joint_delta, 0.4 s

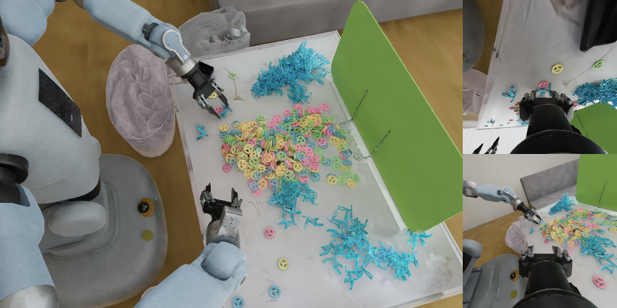R joints -127 -25 63 107 79 2 -32, 400 -118 109, 15 80 -58, 91 -34 -25, 63. L joints 29 -22 25 -108 138 -28 -15, 471 189 16, 48 -47 -74, 80 58 15, 48. Camera 344 -481 1005, 11 45 -89, 97 -23 0

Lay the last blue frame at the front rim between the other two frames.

R500500500500500500500501 L505501497500498500505488
